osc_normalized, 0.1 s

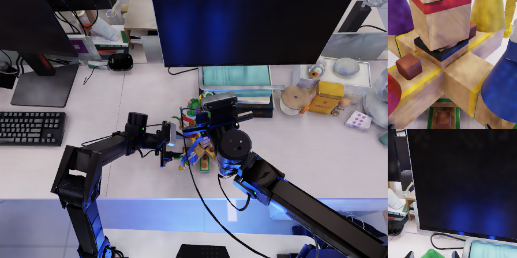R 365 -6 378, 96 28 -6, 28 -96 -1, 24. L 361 70 64, 3 -94 -34, -100 -4 1, 58. Camera 13 3 945, 43 4 -90, 4 -100 -3

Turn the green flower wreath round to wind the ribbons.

[-0.002, 0.003, 0.000, 0.004, 0.001, 0.165, 0.81, 0.000, 0.000, 0.000, 0.000, 0.000, 0.000, -0.34]
